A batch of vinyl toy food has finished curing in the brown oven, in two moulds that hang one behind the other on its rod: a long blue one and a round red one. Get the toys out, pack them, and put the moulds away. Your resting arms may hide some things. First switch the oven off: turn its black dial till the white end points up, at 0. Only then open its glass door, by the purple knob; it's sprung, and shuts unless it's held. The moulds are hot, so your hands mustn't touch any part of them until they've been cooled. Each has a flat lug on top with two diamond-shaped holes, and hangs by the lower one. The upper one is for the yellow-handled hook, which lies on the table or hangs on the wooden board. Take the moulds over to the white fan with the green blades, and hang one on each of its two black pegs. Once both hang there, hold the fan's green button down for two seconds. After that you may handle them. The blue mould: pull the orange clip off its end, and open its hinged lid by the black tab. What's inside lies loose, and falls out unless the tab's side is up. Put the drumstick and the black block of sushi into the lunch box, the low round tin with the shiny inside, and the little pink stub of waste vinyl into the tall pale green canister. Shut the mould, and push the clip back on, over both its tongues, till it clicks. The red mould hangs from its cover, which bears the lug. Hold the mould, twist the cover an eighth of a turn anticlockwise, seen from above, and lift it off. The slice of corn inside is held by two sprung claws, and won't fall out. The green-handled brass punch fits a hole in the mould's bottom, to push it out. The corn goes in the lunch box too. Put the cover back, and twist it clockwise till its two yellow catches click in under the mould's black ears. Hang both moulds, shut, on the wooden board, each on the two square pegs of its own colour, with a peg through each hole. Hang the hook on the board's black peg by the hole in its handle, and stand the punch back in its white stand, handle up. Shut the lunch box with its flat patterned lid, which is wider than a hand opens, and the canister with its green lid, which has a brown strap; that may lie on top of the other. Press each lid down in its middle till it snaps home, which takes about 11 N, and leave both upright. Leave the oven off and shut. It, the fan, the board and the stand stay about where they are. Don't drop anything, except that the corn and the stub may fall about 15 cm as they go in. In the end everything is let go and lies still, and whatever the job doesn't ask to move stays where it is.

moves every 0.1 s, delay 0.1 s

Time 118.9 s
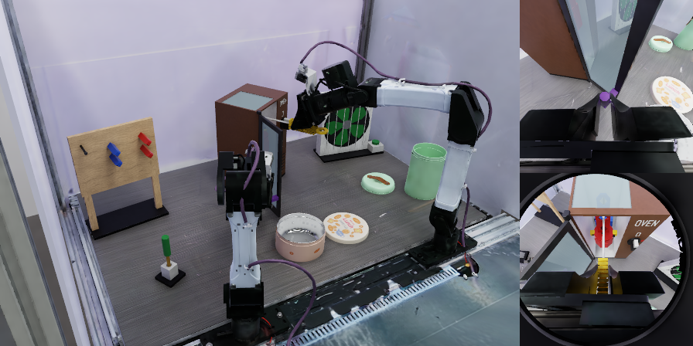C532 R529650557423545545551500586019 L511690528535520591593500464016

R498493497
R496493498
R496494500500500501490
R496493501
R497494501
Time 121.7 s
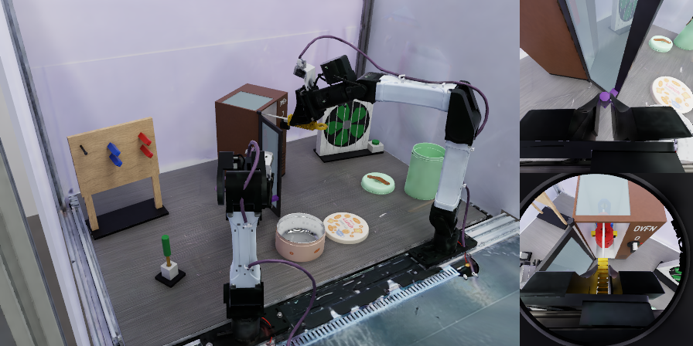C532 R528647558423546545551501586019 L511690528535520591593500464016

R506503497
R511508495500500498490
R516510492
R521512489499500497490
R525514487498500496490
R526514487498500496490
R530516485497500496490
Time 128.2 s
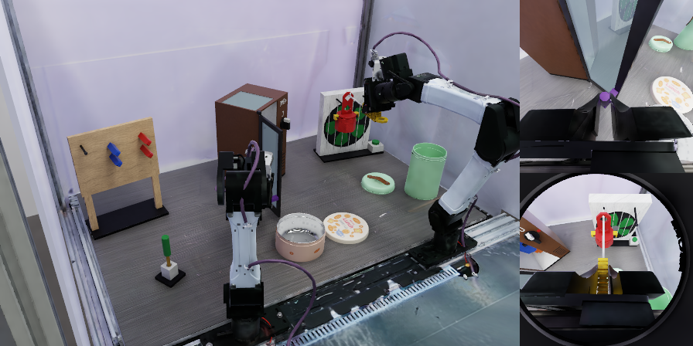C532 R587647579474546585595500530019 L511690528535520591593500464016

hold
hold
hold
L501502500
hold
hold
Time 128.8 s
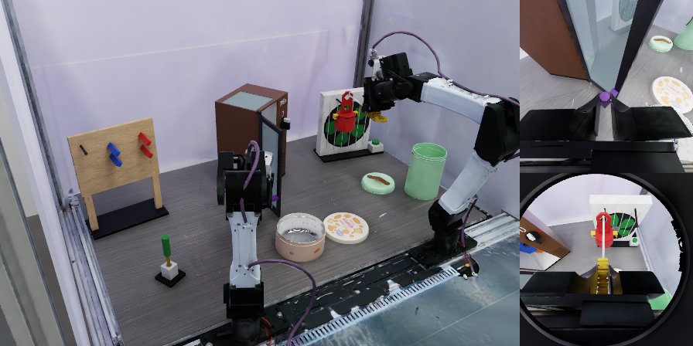C532 R587647579473546585595500530019 L511690528535520591593500464016

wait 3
R500499501501501501490
R499498503
R498497505
R497497507
R497496508
R497495509
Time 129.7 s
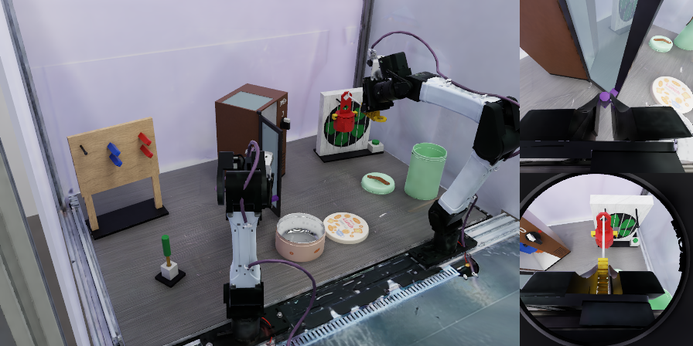C532 R586647580473546585595500531019 L511690528535520591593500464016

R497496508501501501490
R497496507
R497497505
R499497503
R499496502
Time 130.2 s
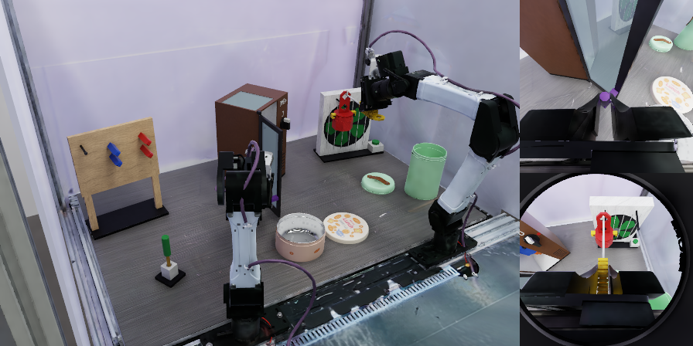C532 R586647582474547584595499530019 L511690528535520591593500464016

R499496502
R499496502
R499496502
R499496502
R499497501
R500498501
hold
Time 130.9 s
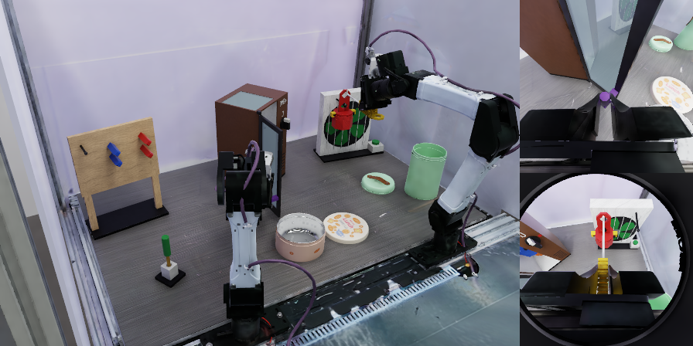C532 R585647583473546585595500530019 L511690528535520591593500464016

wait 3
R500499501
R500499503
R499499508499501499490
R498501511
R497505512498502498490
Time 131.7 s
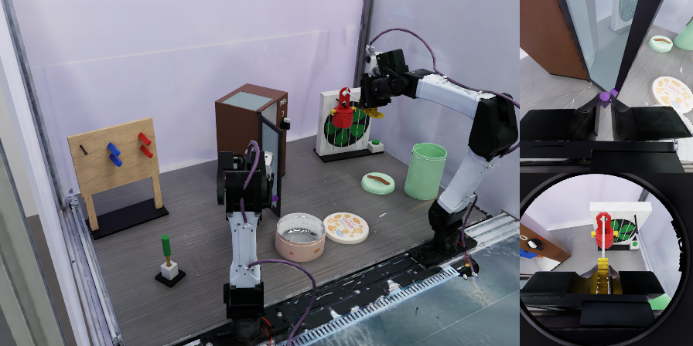C532 R585646584473545585596500530019 L511690528535520591593500464016

R497509511497502498490
R500520505495501497490
R502530501493501495490
R504529498493501495490
R504529497493501495490
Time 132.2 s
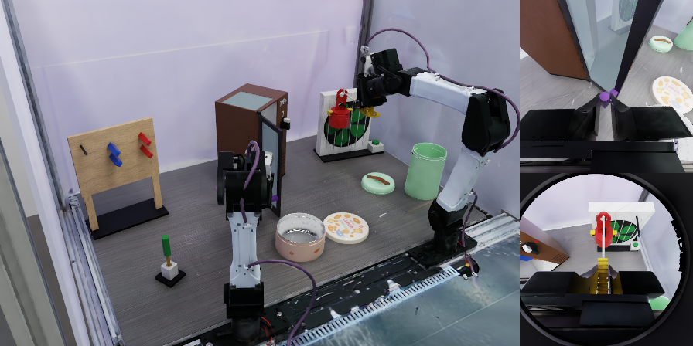C532 R584648588475547585596499529019 L511690528535520591593500464016

R503520498495501497490 L501502500
R502511499497501498490
R502510498497501498490
R502510498497501498490
R502510498497501498490
R502510498497501498490
R502510498497501498490
R502510498497501498490
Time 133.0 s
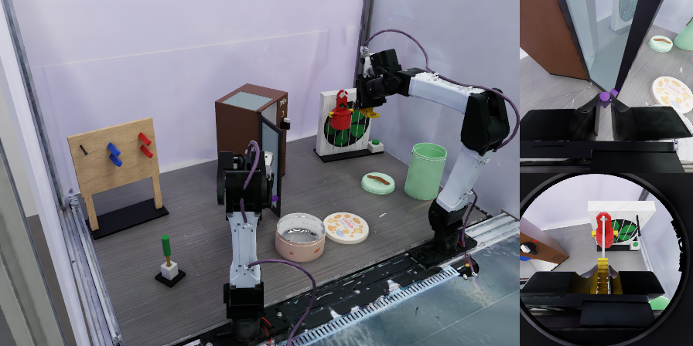C532 R584648588475548584596499528019 L511690528535520591593500464016

R502510498497500498490
R502510498497500498490
R501510497497500498490
R501509497497500498490
R501509497497500498490
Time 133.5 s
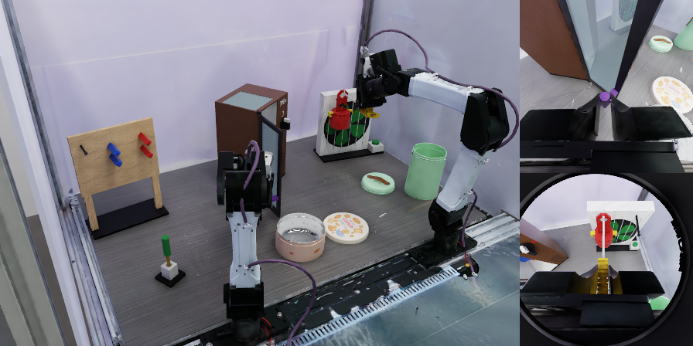C532 R584649589476548585596499528019 L510690528535520591593500464016

R502508497
R502508497
R502507497
R501506497
R501506497
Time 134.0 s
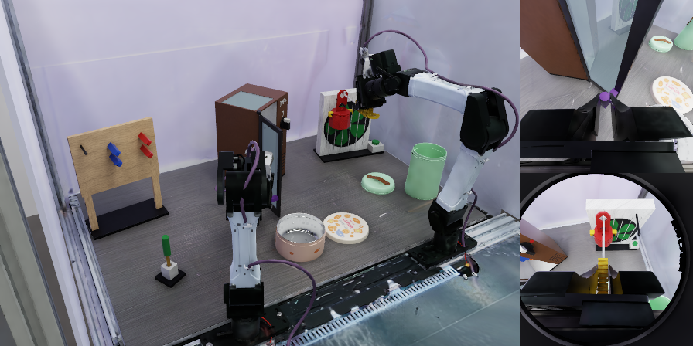C532 R584649589477549584596498528019 L510690528535520591593500464016

R501505498
R501503499
R500502499
hold
hold
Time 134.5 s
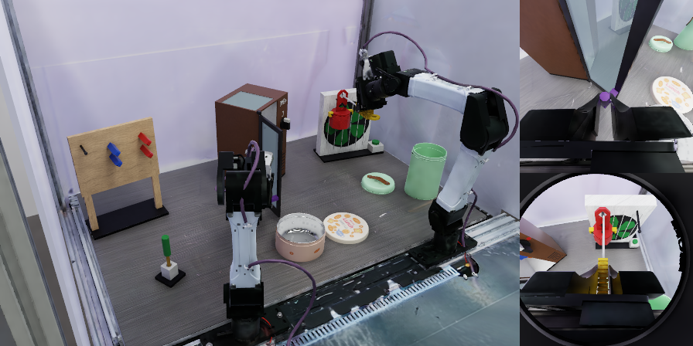C532 R584651588477550583596498528019 L510690528535520591593500464016

hold
R499505494500499500490
R497510488499497499490
R499510486
R501508484498498499490
R502508481497497499490
R502509479497497499490
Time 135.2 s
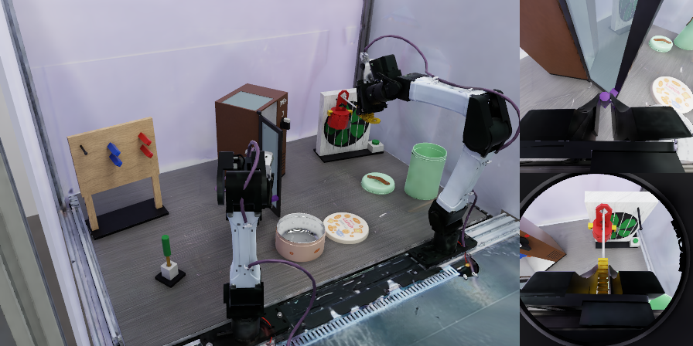C532 R585653586477549584596498528019 L510690528535520591593500464016

R505511473497496499490
R505508469498496500490
R505502462501493501490
R503503454501490502490
R483496452502482503490
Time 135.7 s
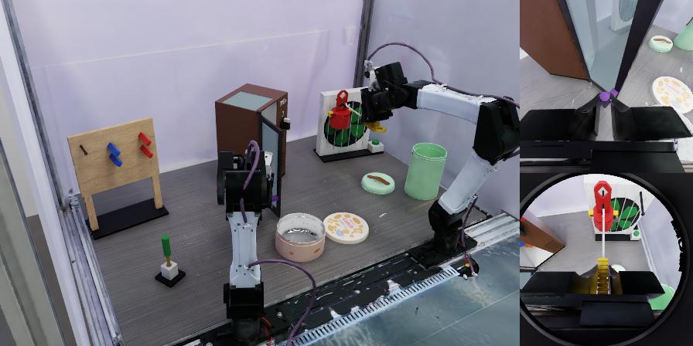C532 R588657577475551582595497530019 L510690528535520591593500464016

R463485454504475505490
R439476458505467506490
R427475460506463505490
R425475460506462505490
R424472460507463506490
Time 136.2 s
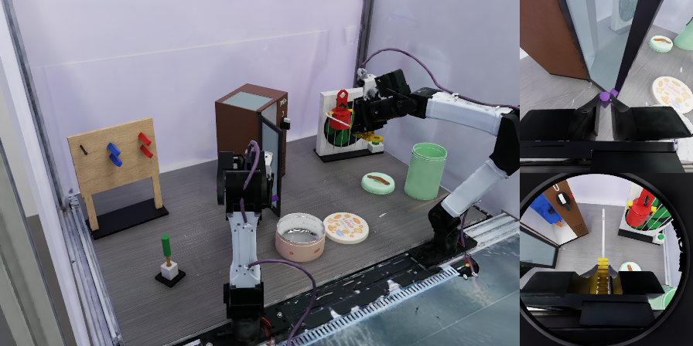C532 R573656560450550571582500558019 L510690528535520591593500464016

R426468464508465507490
R428465467508467509490
R433467481508474509490
R438470491507481509490
R444475508507489508490
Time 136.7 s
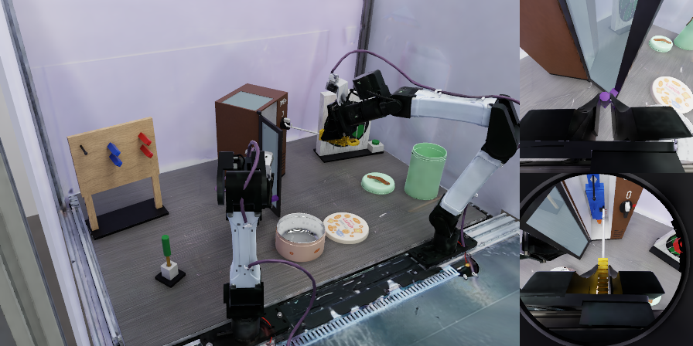C532 R549655548427549548555501583019 L510690528535520591593500464016

R449478519507495508490
R453480526506498507490
R455481527506500507490
R460481525506499506490
R463484523505499506490 L501501500
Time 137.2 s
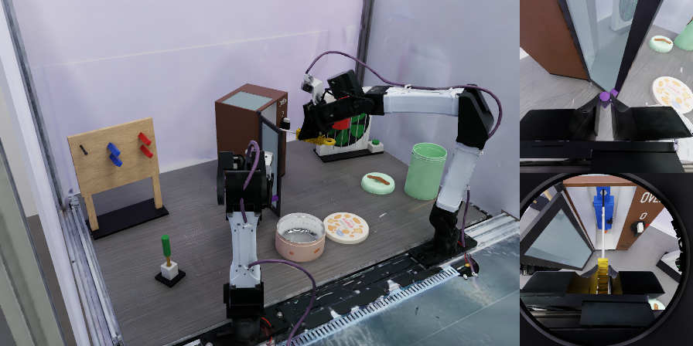C532 R533657555425548545552501585019 L510690528535520592593500465016

R471487517504499505490 L502502500
R476487513503498504490 L502501500
R481488509503498503490 L501501500
R484488506502497503490 L502501500
R488486503502497503490 L502501500
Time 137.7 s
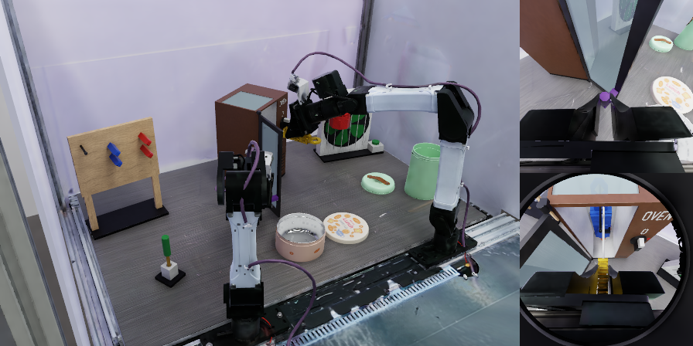C532 R525660561426548547553500585019 L510690528535520592593500465016

R490482501503497504490 L501502500
R491479501503497505490 L501501500
R492479500503497505490 L501501500
R492480500503497505490 L501501500
R492479500503497505490 L502502500
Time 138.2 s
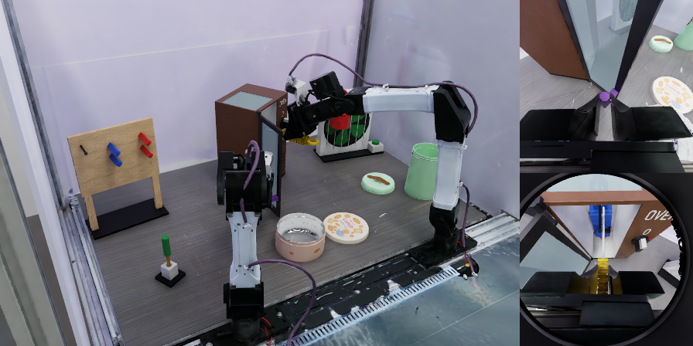C532 R524661561426549546553500585019 L510690528535520592593500465016

R493481500503497504490 L502502500
R495487500502498503490 L501501500
R497494500
hold
hold
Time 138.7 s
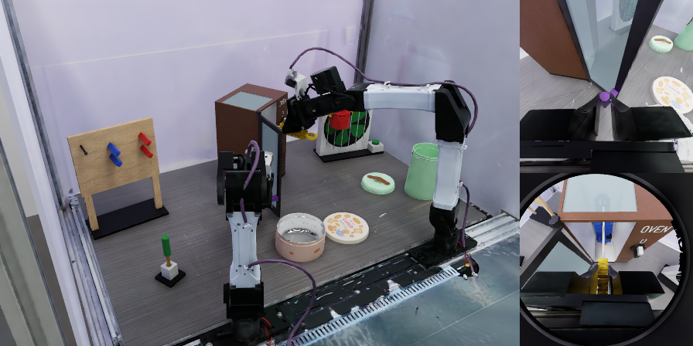C532 R523656561424545546552500586019 L510690528535520592593500465016

hold
R499500501
R498500501
R496500502
R494499502501500501490
R494499502
R494499501
R496499500
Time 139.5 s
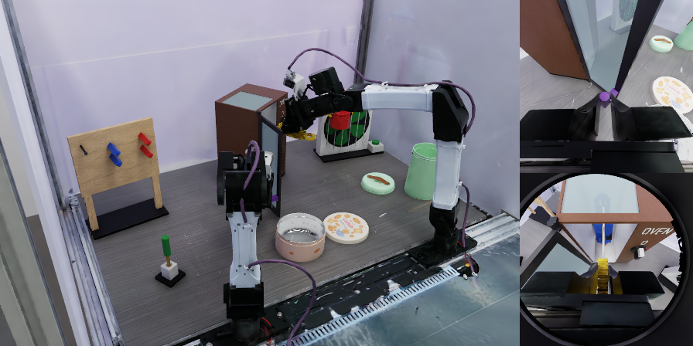C532 R521657562424545546552500586019 L510690528535520592593500465016

R496498500
R497497499
R498497499
R498497499
R498497499
R498498499
R498498499
R499499498
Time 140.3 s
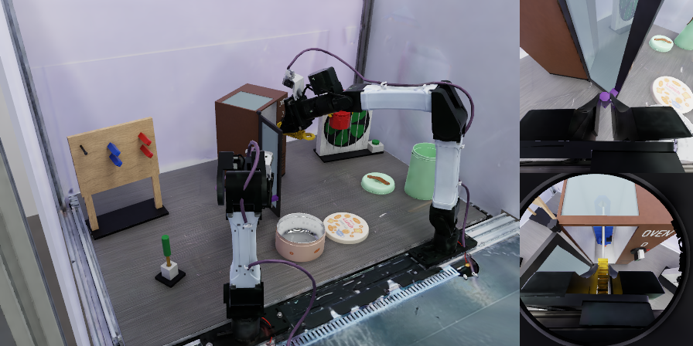C532 R521656562423545546551500586019 L510690528535521591593500464016

R499500499
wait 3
R501502500499500499490
R501503500
R501504500
R502505499
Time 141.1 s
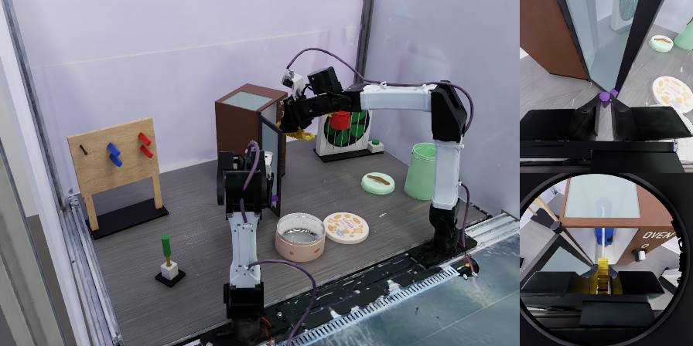C532 R520656562423544546551500586019 L510690528535521591593500464016

R502505499
R502506499
R502506499
R502506499
R502506499
R502506499
R502506499
R502506499
R503506500
R502505500
R502503500
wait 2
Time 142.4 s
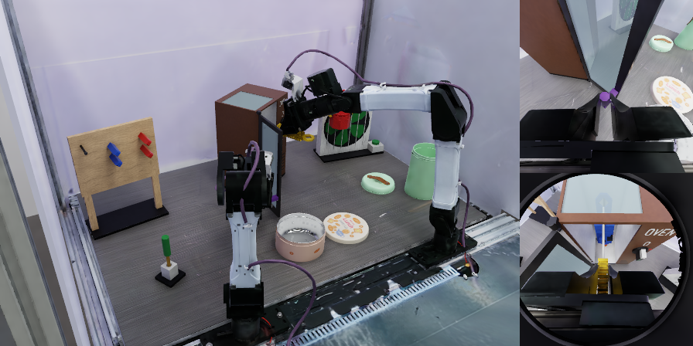C532 R520657562423545546551500586019 L510690528535521591593500464016

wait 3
R496491503501500501490
R492483505502500503490
R489482507502500503490
R486482509502500503490
R487485508502500503490
R489488507
R490488506
R490485507
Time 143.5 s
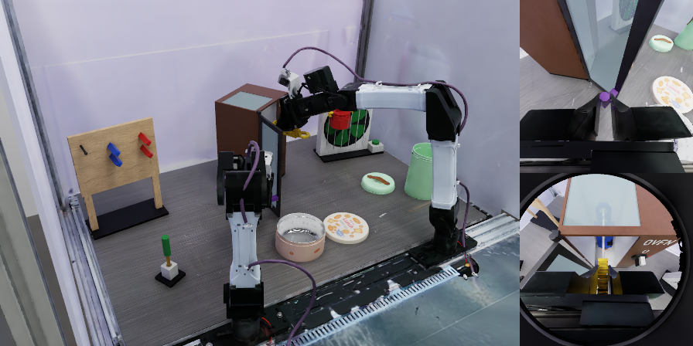C532 R517656564423543546551500586019 L510690528535521591593500464016

R491487506
R493489505500500500490
R495489503
R497487502499501498490
R499484501
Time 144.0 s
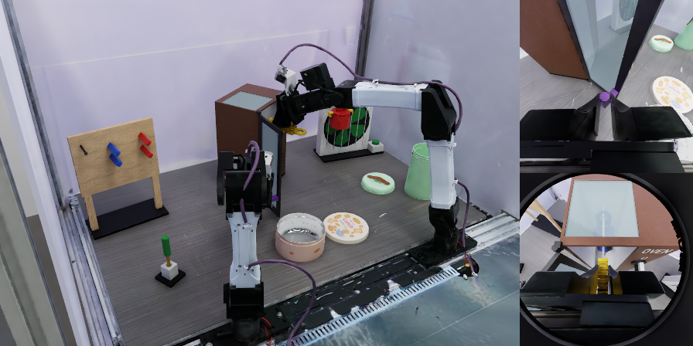C532 R515654566422543546551500586019 L510690528535521591593500464016

R499483500
R499481501
R498479501
R496477502
R495476503502501503490
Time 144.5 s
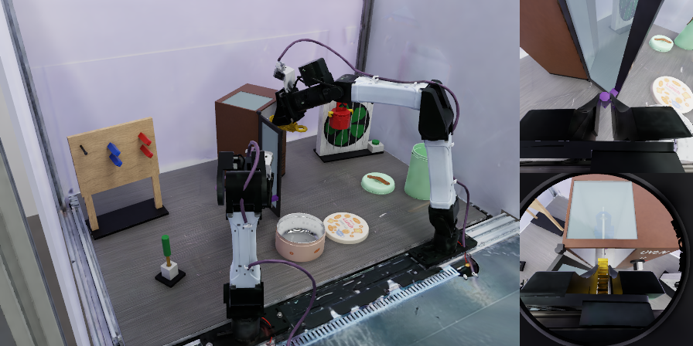C532 R515652565424547545551500586019 L510690528535521591593500464016

R495483502502501503490
R496489502502500503490
R497489502502500503490
R497489502502500503490
R497489502502501503490
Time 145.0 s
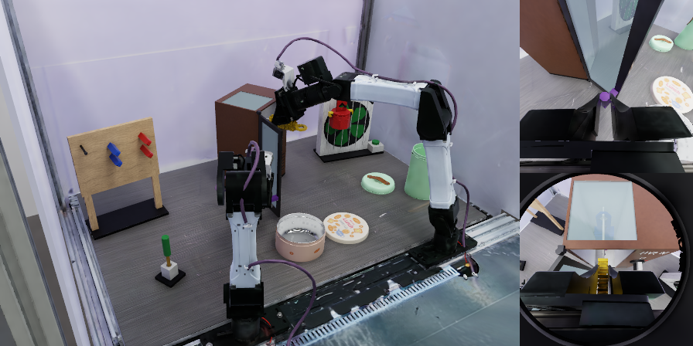C532 R515651565425548545551500586019 L510690528535521591593500464016

R497489502502501503490
R497489502502501503490
R497489502502500503490
R497489502502500503490
R497490502502500503490
R497490502502500503490
R497490502502500503490
R497490502502500503490
R497490502502500503490
R497490501502500503490
R497492501502500503490
R498494501
R498496501
R499497500
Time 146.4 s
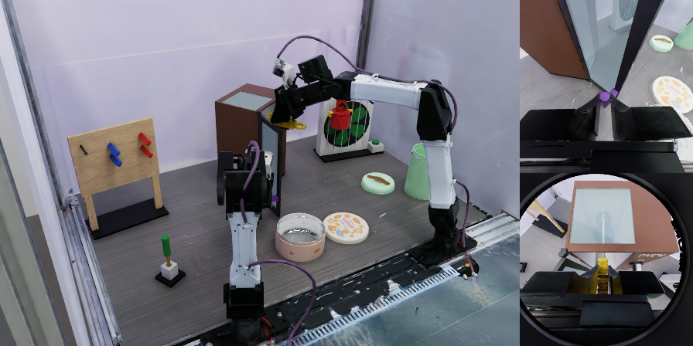C532 R514650566424546545551500586019 L510690528535521591593500464016

hold
hold
hold
hold
hold
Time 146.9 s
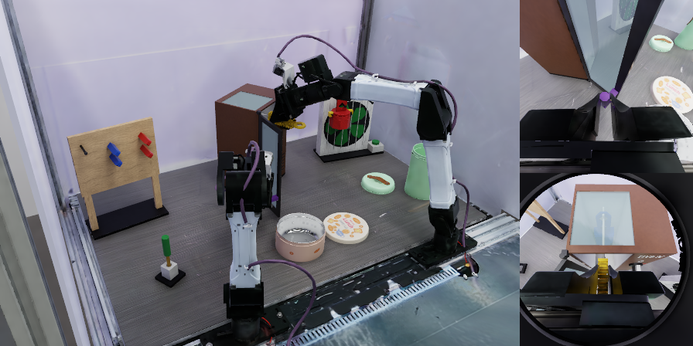C532 R514649566423545546551500586019 L510690528535521591593500464016

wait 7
R504499499
R508497499500500501490
R512500496
R517502494
R522502490
R524498489
